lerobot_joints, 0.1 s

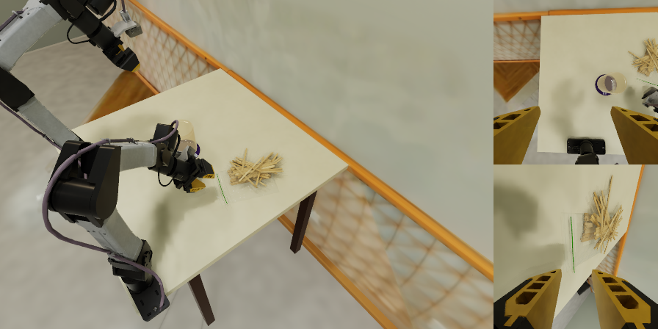R joints 43 88 44 -24 38 -36, 296 -96 70, 64 -24 -73, 69 -23 68, 41. L joints 13 77 99 -83 6 11, 280 278 311, 49 2 -87, 1 -100 -2, 94. Camera 54 -627 800, 39 52 -76, 79 -61 -1
{"right_j1.pos": 42.7, "right_j2.pos": 87.5, "right_j3.pos": 44.4, "right_j4.pos": -24.0, "right_j5.pos": 38.2, "right_j6.pos": -36.2, "right_grip.pos": 44, "left_j1.pos": 12.6, "left_j2.pos": 77.4, "left_j3.pos": 98.7, "left_j4.pos": -82.9, "left_j5.pos": 5.7, "left_j6.pos": 11.4, "left_grip.pos": 100}

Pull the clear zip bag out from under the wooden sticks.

{"right_j1.pos": 43.5, "right_j2.pos": 89.7, "right_j3.pos": 43.5, "right_j4.pos": -21.4, "right_j5.pos": 39.8, "right_j6.pos": -34.6, "right_grip.pos": 44, "left_j1.pos": 12.6, "left_j2.pos": 77.4, "left_j3.pos": 98.7, "left_j4.pos": -82.9, "left_j5.pos": 5.7, "left_j6.pos": 11.4, "left_grip.pos": 100}
